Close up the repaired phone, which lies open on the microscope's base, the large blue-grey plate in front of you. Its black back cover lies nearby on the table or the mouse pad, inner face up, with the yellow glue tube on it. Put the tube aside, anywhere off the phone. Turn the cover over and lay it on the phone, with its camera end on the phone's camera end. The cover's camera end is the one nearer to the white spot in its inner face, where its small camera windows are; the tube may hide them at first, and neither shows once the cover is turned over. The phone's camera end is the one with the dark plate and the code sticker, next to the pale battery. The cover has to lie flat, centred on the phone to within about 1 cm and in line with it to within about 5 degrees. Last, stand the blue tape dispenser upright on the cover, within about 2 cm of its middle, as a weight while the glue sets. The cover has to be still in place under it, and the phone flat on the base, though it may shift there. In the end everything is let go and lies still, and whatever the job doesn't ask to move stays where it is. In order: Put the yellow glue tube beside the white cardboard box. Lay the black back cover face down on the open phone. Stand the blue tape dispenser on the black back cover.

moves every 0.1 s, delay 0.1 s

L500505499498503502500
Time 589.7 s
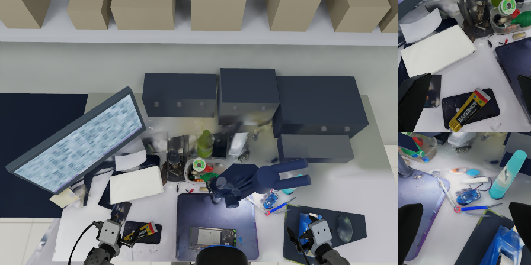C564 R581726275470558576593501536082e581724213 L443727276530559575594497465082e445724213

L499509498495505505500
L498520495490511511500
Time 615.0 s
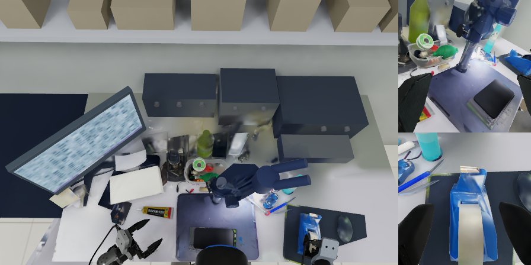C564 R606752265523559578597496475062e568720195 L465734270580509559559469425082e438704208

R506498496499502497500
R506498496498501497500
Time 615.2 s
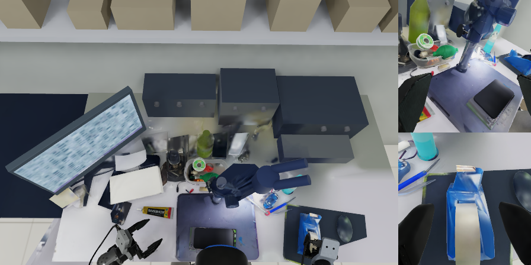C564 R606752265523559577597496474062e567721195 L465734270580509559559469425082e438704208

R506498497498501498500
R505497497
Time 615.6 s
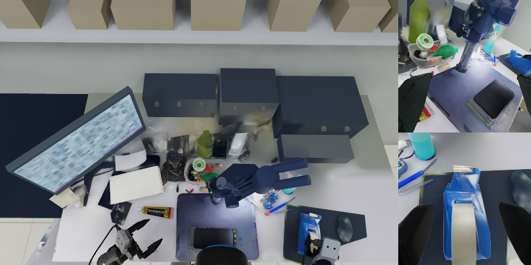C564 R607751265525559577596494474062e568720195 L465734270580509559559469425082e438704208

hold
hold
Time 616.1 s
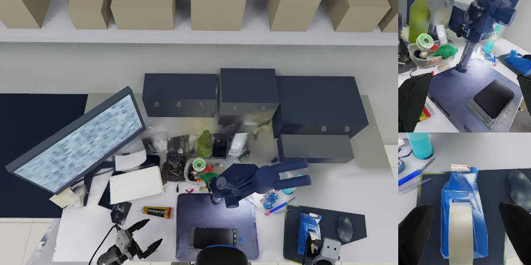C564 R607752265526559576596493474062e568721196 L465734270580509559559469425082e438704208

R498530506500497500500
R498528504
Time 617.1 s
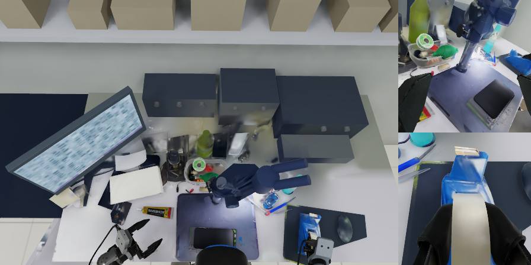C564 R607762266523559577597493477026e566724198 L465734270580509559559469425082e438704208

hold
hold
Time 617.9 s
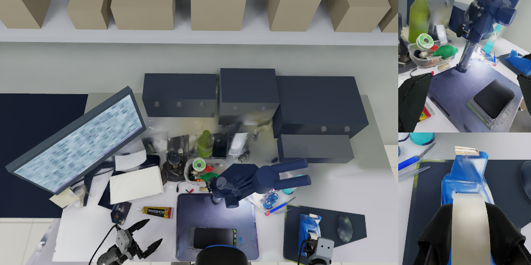C564 R607761264523563574597494475026e567722197 L465734270580509559559469425082e438704208

R490456512504491498490
R480462521507482497490
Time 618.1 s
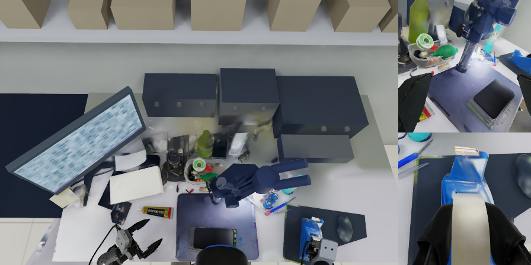C564 R607754263523564574597493476026e569720196 L465734270580509559559469425082e438704208

R466478524506473499490
R459485525505468499490
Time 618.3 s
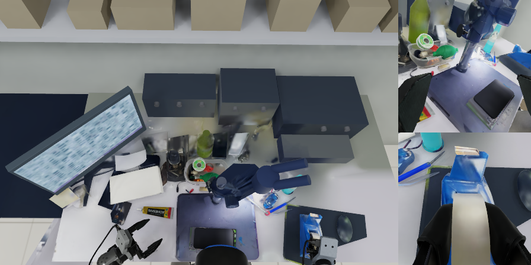C564 R601752265512564576599495488026e570718195 L465734270580509559559469425082e438704208

R454487527506464498490
R450489524506462498490
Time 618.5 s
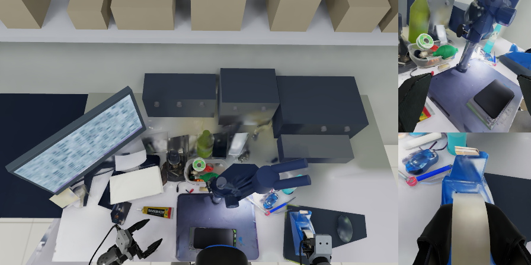C564 R596751268501563578600496503026e572716195 L465734270580509559559469425082e438704208

R449491520505463499490
R448492518505463499490
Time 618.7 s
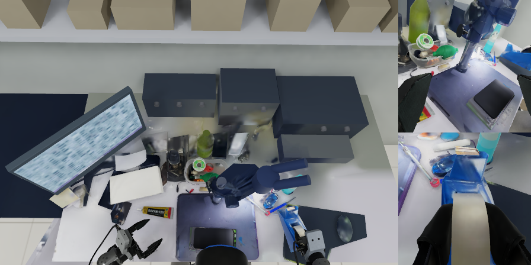C564 R588751271485563576597495523026e574715196 L465734270580509559559469425082e438704208

R447492514505463500490
R445492512505463500490
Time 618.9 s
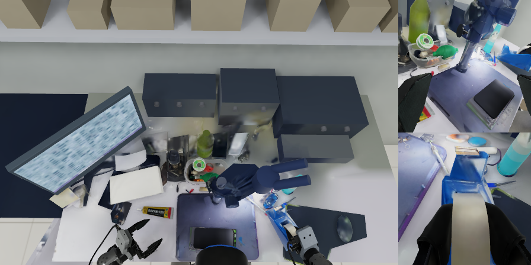C564 R578751273466563570588495547026e577714198 L465734270580509559559469425082e438704208

R444492509505463501490
R443492506505463501490e513507520
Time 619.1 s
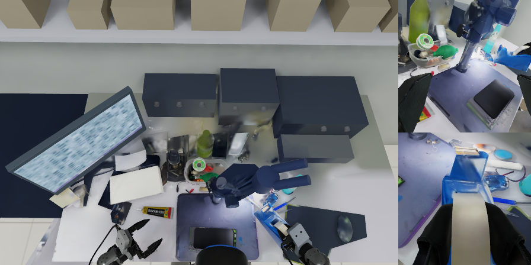C564 R569751274452563561576495564026e580714201 L465734270580509559559469425082e438704208

R441492502505463502490e513508522
R440493499504463502490
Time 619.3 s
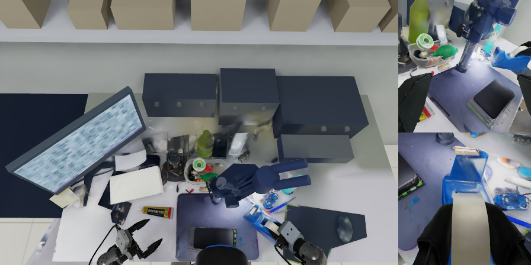C564 R560750274440562551562495579026e582715205 L465734270580509559559469425082e438704208

R439494494503463502490
R437494490503463502490
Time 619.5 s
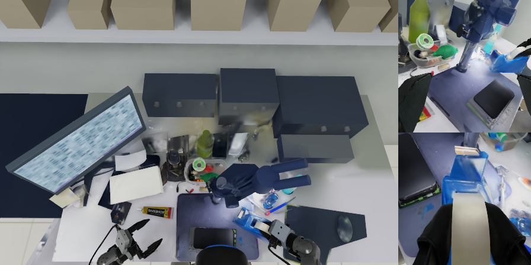C564 R553750273433562541549495587026e584716209 L465734270580509559559469425082e438704208

R436494486503463503490
R435495482502463503490
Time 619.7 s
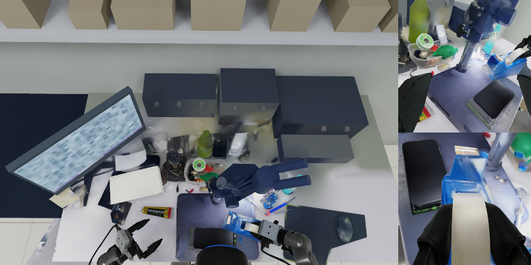C564 R544750272426562527529494595026e586717214 L465734270580509559559469425082e438704208

R440496479500466503490
R444497476499468503490
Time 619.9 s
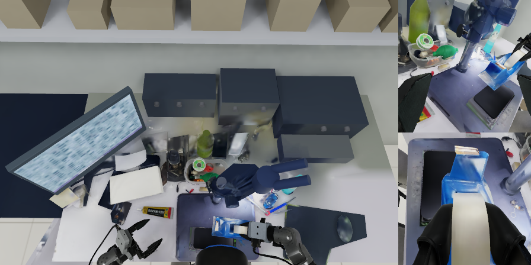C564 R534750270422561512509493599026e588718222 L465734270580509559559469425082e438704208

R457497478499476503490
R467498481499482503490
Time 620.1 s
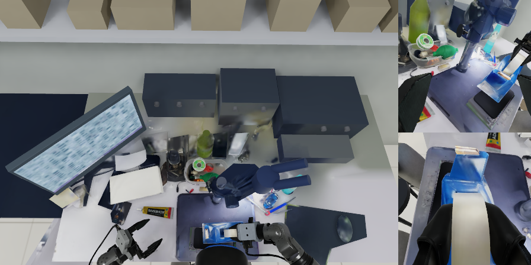C564 R524750266421561496490493599026e587721230 L465734270580509559559469425082e438704208

R481497487499489502490
R488494493501493503490
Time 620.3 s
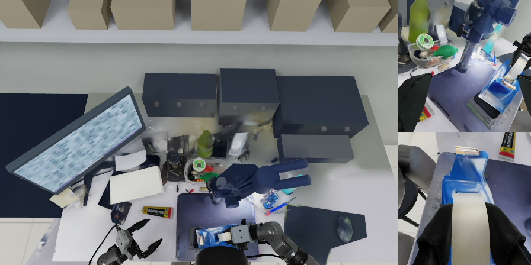C564 R521751264422561490484496599026e587722233 L465734270580509559559469425082e438704208

R493493497502496503490
R493492498503496504490
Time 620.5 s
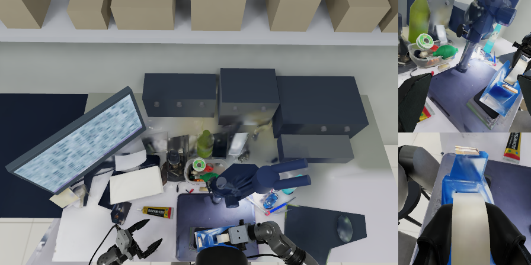C564 R521751263422562489483496599026e586723233 L465734270580509559559469425082e438704208

R493492498503496504490
R493492498503496504490
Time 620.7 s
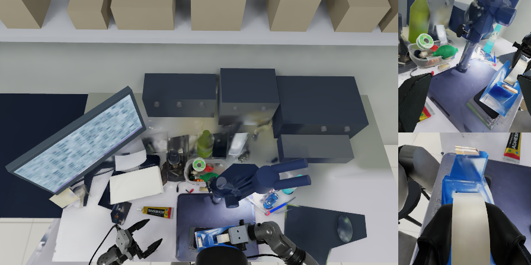C564 R521751263422561489483496598026e586723233 L465734270580509559559469425082e438704208

R494493498502497503490
R496495499
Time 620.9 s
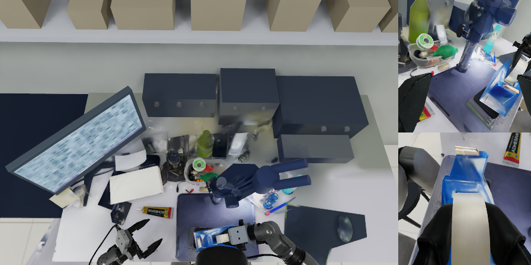C564 R520750263421560489481494598026e586723234 L465734270580509559559469425082e438704208

R497497499
R498498499
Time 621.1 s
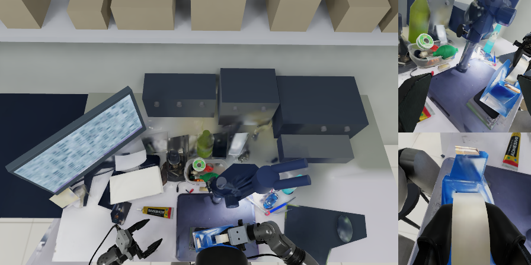C564 R519749263421560488481493598026e586723234 L465734270580509559559469425082e438704208

hold
hold
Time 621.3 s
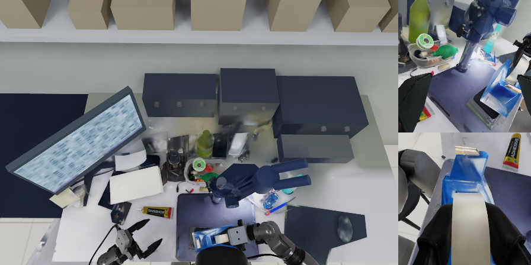C564 R519749263420559488480493598026e586723234 L465734270580509559559469425082e438704208

hold
hold
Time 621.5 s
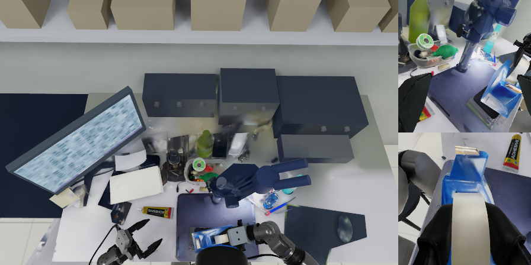C564 R519749263420559488480493598026e586723234 L465734270580509559559469425082e438704208

R500507502
R500514503
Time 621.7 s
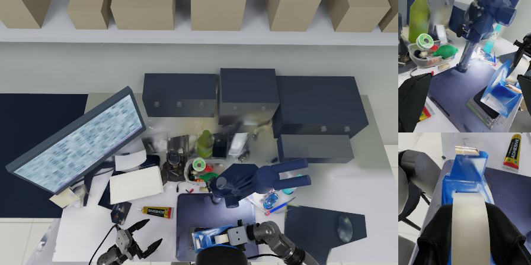C564 R519749263420559488480494598026e586723234 L465734270580509559559469425082e438704208

R500517504
R502517504
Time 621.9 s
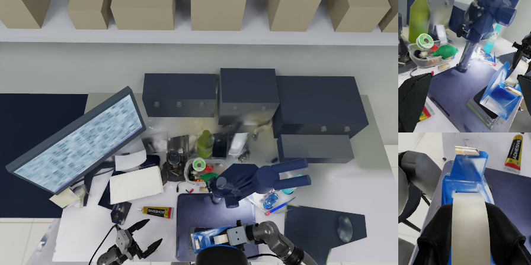C564 R518752263420559488480494598026e585724234 L465734270580509559559469425082e438704208

R501510501
R501505500
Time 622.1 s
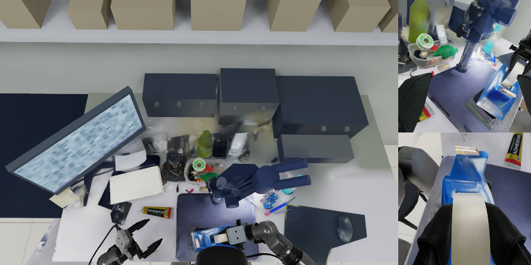C564 R518753263420559488480493598026e585724234 L465734270580509559559469425082e438704208

R502503501500501499528
R502503501500501499528
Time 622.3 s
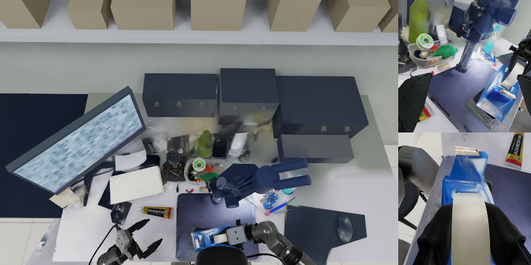C564 R518753263419558488479492598029e585725233 L465734270580509559559469425082e438704208

R503504501499501498522
R505506500498502497505
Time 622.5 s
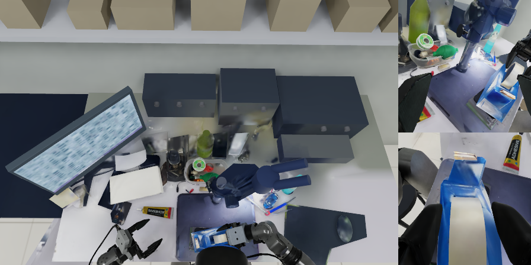C564 R517752263419557488479491597049e585725233 L465734270580509559559469425082e438704208

R504506500498502497500
R504505500499501498500
